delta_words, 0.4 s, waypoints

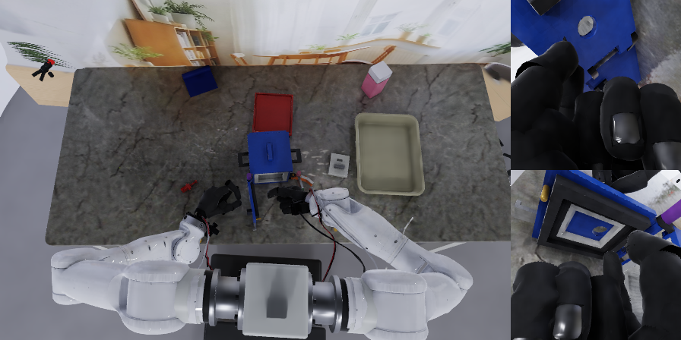R 41 1175 343, -92 0 39, 2 -100 4, 15, tips -5 -132 208, 1 -147 195, -25 -123 111, 3 -113 108, 6 -116 93. L -52 1169 327, 100 -2 5, -5 9 99, 0, tips 32 150 187, 32 149 173, -4 137 98, 19 125 96, 23 129 78. Camera 1277, 0 94 34, 100 0 0

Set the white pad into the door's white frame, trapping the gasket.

R right 12 up 4 near 3 tipaway 4 ccw 2 tipright 1 open 10t497503502i499496503 L left 29 down 9 away 7 ccw 5 tipleft 3 open 26t486489509i497516513m500500500l500500500
